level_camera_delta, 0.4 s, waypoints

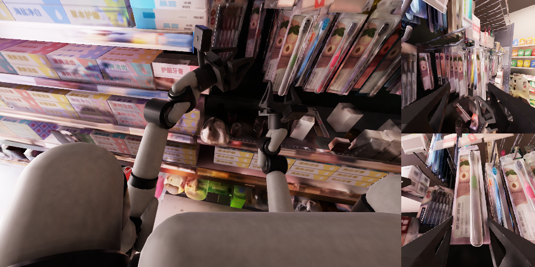R 240 248 445, 1 -73 69, 100 0 -2, 54. L 105 159 430, 86 -32 41, 43 1 -90, 68. Base. Camera 563, 0 72 69, 100 0 0

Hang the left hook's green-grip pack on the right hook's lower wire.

R499501507500500500485 L500500500500500500501 B500500500
